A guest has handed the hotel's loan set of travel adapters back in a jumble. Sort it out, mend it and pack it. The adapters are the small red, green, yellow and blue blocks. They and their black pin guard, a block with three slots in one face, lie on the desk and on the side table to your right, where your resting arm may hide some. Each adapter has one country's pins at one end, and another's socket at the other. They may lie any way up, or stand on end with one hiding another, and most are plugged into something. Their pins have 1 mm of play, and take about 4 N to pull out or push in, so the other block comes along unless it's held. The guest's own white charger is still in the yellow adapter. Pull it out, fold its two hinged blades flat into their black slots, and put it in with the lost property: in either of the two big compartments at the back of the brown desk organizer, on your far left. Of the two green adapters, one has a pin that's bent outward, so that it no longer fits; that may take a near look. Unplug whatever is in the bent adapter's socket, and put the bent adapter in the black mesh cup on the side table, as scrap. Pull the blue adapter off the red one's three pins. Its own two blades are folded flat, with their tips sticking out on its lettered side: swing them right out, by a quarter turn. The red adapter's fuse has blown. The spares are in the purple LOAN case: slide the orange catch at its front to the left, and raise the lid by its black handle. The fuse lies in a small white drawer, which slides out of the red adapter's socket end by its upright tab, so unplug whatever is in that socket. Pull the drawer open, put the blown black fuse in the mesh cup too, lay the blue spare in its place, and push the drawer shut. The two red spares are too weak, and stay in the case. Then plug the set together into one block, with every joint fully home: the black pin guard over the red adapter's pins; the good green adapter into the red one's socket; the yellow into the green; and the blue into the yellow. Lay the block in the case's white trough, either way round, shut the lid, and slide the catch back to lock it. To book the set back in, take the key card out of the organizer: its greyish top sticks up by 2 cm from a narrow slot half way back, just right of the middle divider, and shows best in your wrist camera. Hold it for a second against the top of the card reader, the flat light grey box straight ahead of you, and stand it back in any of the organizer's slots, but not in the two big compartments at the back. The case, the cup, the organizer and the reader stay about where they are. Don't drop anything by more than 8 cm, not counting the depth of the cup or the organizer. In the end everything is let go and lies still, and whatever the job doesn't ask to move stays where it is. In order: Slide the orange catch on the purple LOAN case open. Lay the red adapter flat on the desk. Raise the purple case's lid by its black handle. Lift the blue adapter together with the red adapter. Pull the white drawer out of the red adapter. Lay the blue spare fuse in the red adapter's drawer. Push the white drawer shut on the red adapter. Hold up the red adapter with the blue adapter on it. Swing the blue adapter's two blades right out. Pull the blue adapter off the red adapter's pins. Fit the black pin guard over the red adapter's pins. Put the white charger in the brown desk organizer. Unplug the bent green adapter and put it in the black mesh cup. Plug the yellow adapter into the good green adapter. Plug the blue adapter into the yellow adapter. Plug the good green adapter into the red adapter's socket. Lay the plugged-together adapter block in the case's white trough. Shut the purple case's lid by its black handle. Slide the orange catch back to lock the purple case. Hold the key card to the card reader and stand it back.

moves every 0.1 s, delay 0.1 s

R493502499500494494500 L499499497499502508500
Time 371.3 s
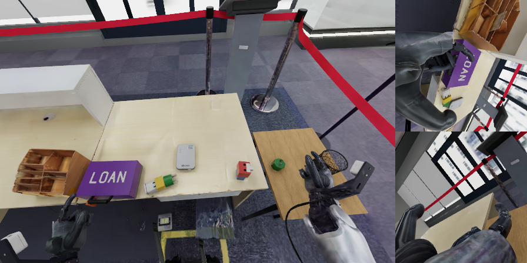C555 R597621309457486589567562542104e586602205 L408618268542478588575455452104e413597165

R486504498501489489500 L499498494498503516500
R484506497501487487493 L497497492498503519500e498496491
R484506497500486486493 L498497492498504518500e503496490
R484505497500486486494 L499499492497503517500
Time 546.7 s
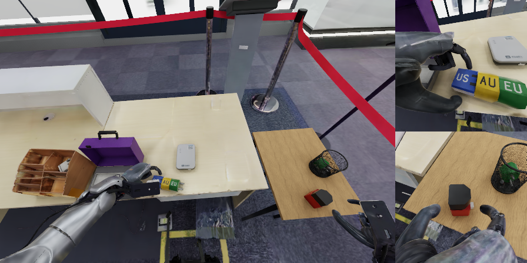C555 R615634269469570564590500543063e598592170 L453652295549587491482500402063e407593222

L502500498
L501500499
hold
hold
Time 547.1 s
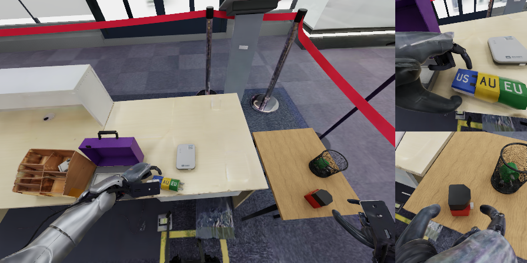C555 R615634269469570564590500543063e597592170 L453652295549587491482500402063e407593222

hold
hold
R497507506499501499500 L493487501
R493514512 L485474502
R491514512 L482475503501499501500
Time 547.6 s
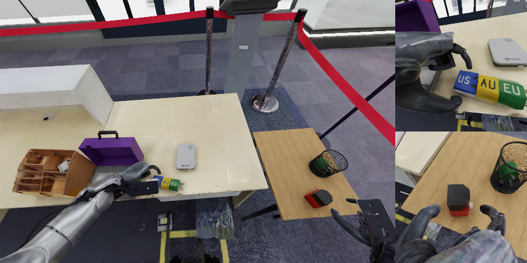C555 R614637271471571563590499543063e596594173 L451646296549586491482500402063e405592221

R493513512 L495483499502499507500
R494514513 L510486496502499511500
R493514514 L525490493503500514500
R492514514 L532494492503500517500
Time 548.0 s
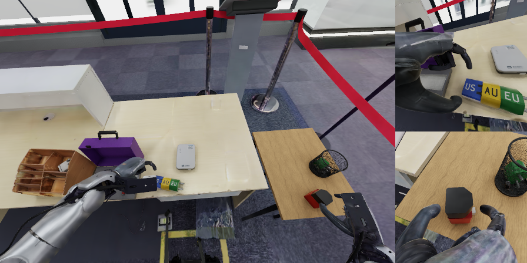C555 R612641276470571564591500543063e594597178 L451640296538592494484500401063e401592219

R495508509 L525495494501501509500
R498502504e492504504 L523494496502500507500
Re493503500 L521497497502499512500
L527494495502501510500
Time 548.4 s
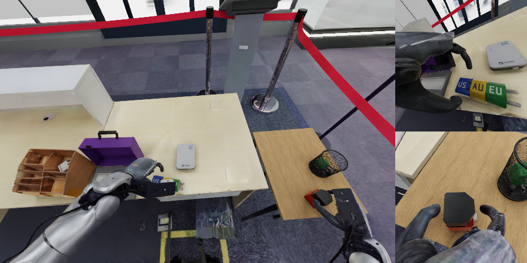C555 R611644279470571564590499543063e592599182 L460640293520598496485499401063e406594219

L516495499502501505500
L513496499502500504500
L511498498501500506500
L514496497501501505500
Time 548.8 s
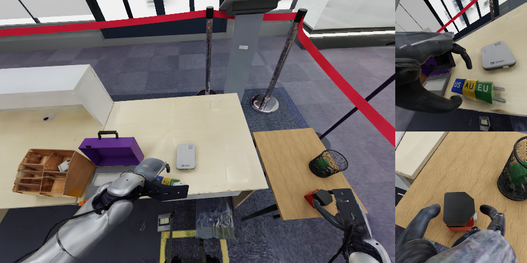C555 R611644279470571564591500543063e591599182 L467639292509600498484500401063e412595221

L511496499501500504500
L509497499501500503500
L508498499
L507498499501500502500e513503496
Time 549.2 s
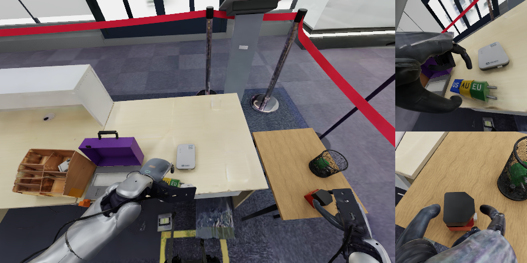C555 R611644279470571564590500543063e591599182 L470638292505600499484500401063e416595221

L506499499501500503500e515504495
L509500496499500502500
L507500497
R500500500500500500491 L503500499
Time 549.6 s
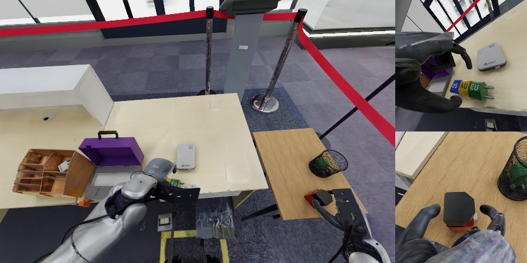C555 R611644279470571564590500543063e591599182 L472637291501600500484500401063e420596220

R500500500500500500491
R500500500500500500481
R500500500500500500481
R500500500500500500481
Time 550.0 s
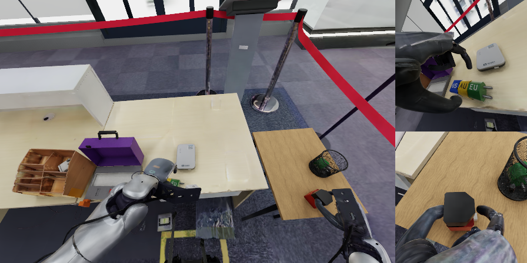C555 R611644279470571564590500543042e591599182 L472637291501600500485500401064e420596220

R500500500500500500481
R500500500500500500491
R500500500500500500491
R500500500500500500491
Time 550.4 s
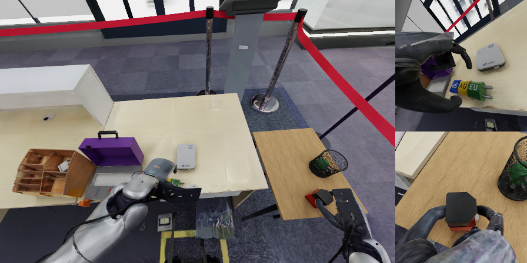C555 R611644279470571564590500543042e591599182 L472637291501600500485500401064e420596220

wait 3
L500512500
L500522500
L500519499
L501515500
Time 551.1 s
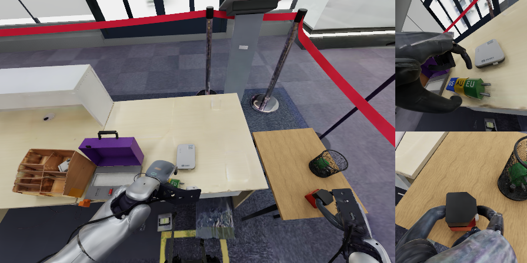C555 R611644279470571564590500543042e591599182 L472642292501600500485500401064e421596220

L502514500
L501512500
L501505500
L501504501
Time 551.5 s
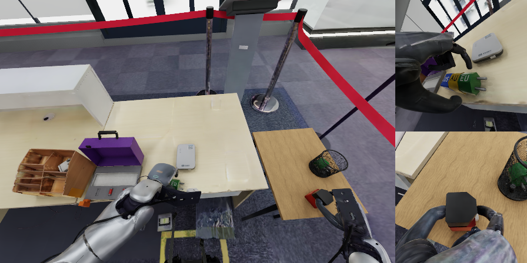C555 R611644279470571564590500543042e591599182 L472648291500600499485499401064e422596220

L502505501
L501506501
L501504501
L501503501
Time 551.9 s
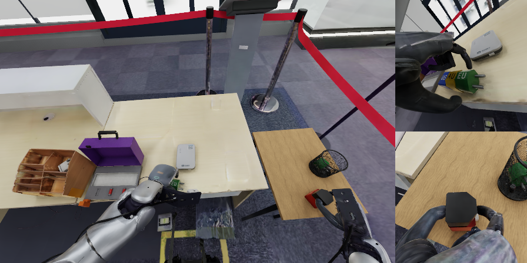C555 R611644279470571564590500543042e591599182 L472651291501600499485500401064e423596220

L502503501
L502504501
L501502501
L501500501501501501491
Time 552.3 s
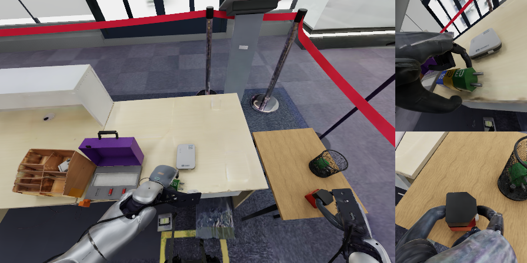C555 R611644279470571564590500543042e591599182 L472653291500600499485499401064e423596220

L501499501501501500491
L501499501501500500481
L501499501500500500481
L501499501500500500481
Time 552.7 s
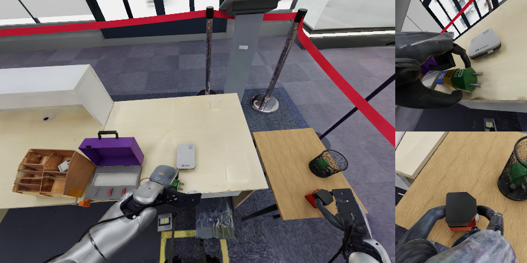C555 R611644279470571564590500543042e591599182 L472653291500600500485500401042e423596221

L501499501500500500481
L501499501500500500491
L500499500500500500491
L500500500500500500491
